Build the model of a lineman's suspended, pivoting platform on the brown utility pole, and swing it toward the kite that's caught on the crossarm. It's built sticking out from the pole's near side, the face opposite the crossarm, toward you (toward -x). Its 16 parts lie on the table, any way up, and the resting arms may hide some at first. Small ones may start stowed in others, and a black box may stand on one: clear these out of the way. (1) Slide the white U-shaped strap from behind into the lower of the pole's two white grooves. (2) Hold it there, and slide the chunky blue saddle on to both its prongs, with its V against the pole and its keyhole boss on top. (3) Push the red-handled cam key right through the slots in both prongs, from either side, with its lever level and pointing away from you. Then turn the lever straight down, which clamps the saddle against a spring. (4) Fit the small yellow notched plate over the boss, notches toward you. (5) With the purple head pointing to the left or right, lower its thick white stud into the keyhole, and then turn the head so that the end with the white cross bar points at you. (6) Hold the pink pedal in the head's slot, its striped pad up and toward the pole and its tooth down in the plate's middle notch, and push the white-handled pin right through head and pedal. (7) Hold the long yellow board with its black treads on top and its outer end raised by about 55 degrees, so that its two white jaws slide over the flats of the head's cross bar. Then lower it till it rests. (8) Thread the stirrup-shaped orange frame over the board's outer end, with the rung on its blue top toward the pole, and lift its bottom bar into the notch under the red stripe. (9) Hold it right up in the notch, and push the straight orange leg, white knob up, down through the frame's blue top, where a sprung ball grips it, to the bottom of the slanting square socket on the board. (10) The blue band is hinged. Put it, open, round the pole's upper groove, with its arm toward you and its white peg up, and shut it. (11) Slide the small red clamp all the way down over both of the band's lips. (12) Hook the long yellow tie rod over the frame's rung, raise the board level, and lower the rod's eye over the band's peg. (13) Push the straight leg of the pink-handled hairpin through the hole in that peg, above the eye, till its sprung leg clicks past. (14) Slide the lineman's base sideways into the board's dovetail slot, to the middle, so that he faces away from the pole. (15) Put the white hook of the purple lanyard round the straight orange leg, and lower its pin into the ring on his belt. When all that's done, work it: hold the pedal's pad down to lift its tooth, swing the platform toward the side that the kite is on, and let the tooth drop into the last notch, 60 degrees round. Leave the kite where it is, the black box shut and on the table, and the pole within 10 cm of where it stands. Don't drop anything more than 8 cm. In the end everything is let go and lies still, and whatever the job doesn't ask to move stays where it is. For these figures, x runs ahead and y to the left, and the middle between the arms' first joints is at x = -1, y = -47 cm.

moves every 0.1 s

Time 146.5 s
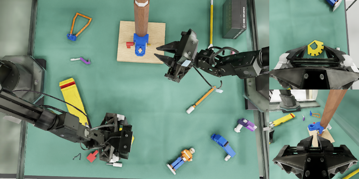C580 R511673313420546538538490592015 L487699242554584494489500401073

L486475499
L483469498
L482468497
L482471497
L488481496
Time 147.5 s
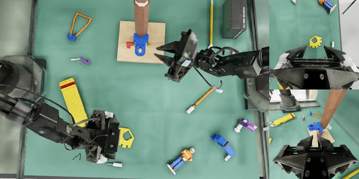C580 R511673313420546538538490592015 L479686243554584494490499401073

L498499496
L500498498
hold
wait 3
L505508500
L510516501
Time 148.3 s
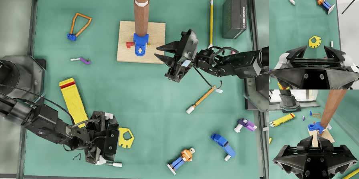C580 R511673313420546538538490592015 L479687242555583493488500401073

L513522500
L516521501499499501500
L515516502
L513513502
L512512501
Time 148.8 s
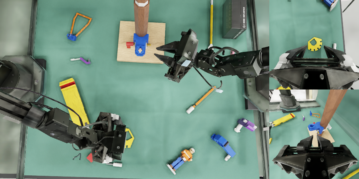C580 R511673313420546538538490592015 L483694241553584493487499401073

L511510500
L511509501
L510507501
L510508501
L510508501
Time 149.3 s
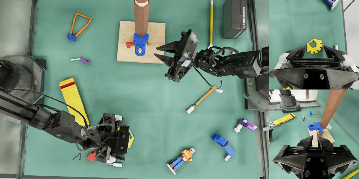C580 R511673313420546538538490592015 L485697241553584492487499401073

L509507501
L507504502
L506503503
L507502503
L506502502
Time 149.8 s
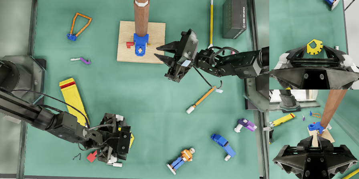C580 R511673313420546538538490592015 L486699241554584492487499401073

L506502502499498499482
L504500501499499499482
L502501501500500500489
hold
hold
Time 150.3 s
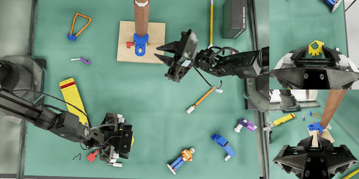C580 R511673313420546538538490592015 L487699241554584492488498401055

hold
hold
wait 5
L500500500500500500519
L500501500500500500519
L501499501500500500511
